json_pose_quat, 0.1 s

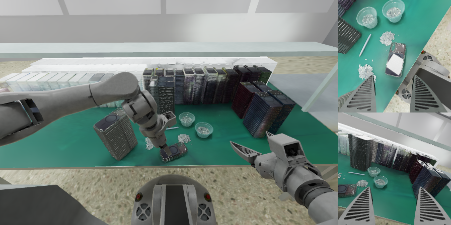R 107 -271 292, 92 -3 -40, 10 -95 30, 119. L 195 58 143, 31 -15 -94, -81 -57 -17, 100. Base. Camera -225 26 688, 78 0 -63, 0 -100 0
{"right": {"position": [0.107, -0.271, 0.292], "rotation": [0.098, 0.827, 0.124, 0.539], "gripper": 0.119}, "left": {"position": [0.195, 0.058, 0.143], "rotation": [0.005, -0.868, 0.466, -0.173], "gripper": 0.100}, "base": [0.000, 0.000, 0.000]}

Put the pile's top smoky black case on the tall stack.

{"left": {"position": [0.193, 0.054, 0.129], "rotation": [0.005, -0.866, 0.480, -0.143], "gripper": 0.101}}
